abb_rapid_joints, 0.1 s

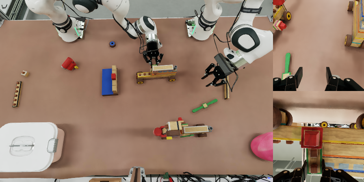R joints 64 58 23 -90 -114 84 -40, 354 127 123, 100 5 -1, -5 100 -6, 31. L joints -12 0 10 -147 -68 145 131, 477 430 140, 24 -54 -81, -95 -29 -9, 52. Camera 830 28 933, -35 -2 -94, 0 100 -2
T_ROB_R: MoveAbsJ [64.0,57.8,22.8,-90.1,-113.9,83.5,-40.4], vmax, fine, tool0;
T_ROB_R: g_MoveTo 31.5;
T_ROB_L: MoveAbsJ [-12.2,0.0,9.7,-147.4,-67.7,145.3,130.9], vmax, fine, tool0;
T_ROB_L: g_MoveTo 52.1;

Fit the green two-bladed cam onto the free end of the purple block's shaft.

T_ROB_R: g_MoveTo 0.0;
T_ROB_L: MoveAbsJ [-8.0,8.7,12.5,-141.2,-73.5,139.1,140.3], vmax, fine, tool0;
T_ROB_L: g_MoveTo 51.2;
